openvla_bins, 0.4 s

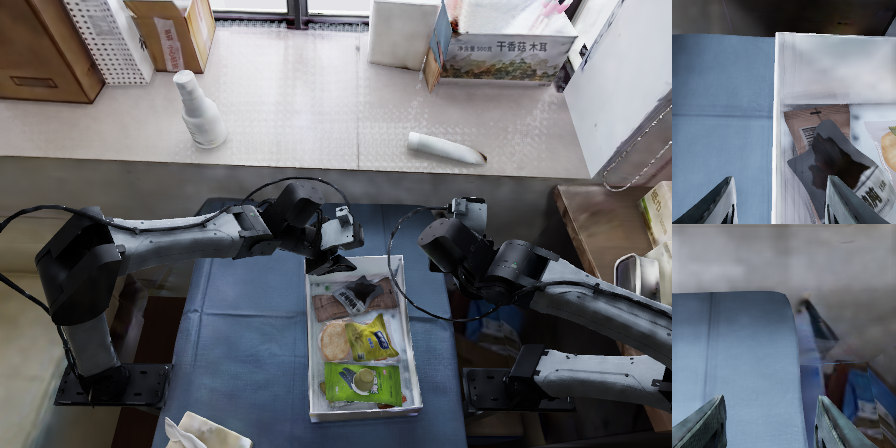R 218 30 778, 5 -30 95, 100 6 -3, 44. L 27 66 827, 75 31 58, 6 85 -52, 45. Camera 739, 2 -53 -85

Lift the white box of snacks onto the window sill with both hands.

128 128 128 128 128 128 112 127 132 134 128 129 128 87
